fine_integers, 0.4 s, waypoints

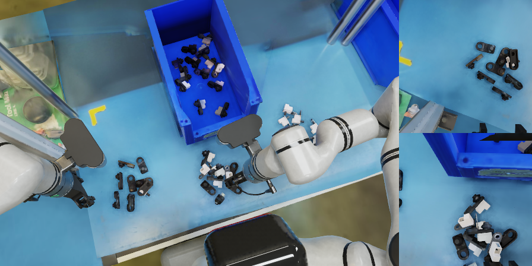R 216 -70 68, 5 18 -98, 16 -97 -17, 28. L 289 277 149, 0 0 -100, -95 -32 0, 44. Camera 134 53 908, 26 -8 -96, -30 -95 0
21635,-6975,6769,-29540,-2356,-974,2831,28866,27734,14943,25533,-18240,6,4361

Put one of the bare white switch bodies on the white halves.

22247,-6486,5060,-29655,-2197,-2080,2765,28860,27725,14937,25524,-18244,9,4458
